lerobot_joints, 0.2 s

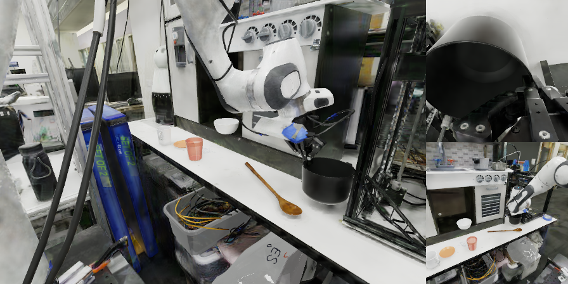R joints 3 24 -15 -120 -5 162 11, 657 -148 104, 31 -19 -93, 32 94 -8, 4. Camera 63 -335 384, 67 65 -35, 69 -73 -3
{"j1.pos": 3.2, "j2.pos": 23.8, "j3.pos": -15.0, "j4.pos": -119.5, "j5.pos": -4.9, "j6.pos": 161.8, "j7.pos": 11.2, "grip.pos": 5}

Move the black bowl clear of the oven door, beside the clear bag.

{"j1.pos": 2.2, "j2.pos": 26.6, "j3.pos": -13.5, "j4.pos": -118.0, "j5.pos": -3.9, "j6.pos": 163.4, "j7.pos": 10.2, "grip.pos": 1}
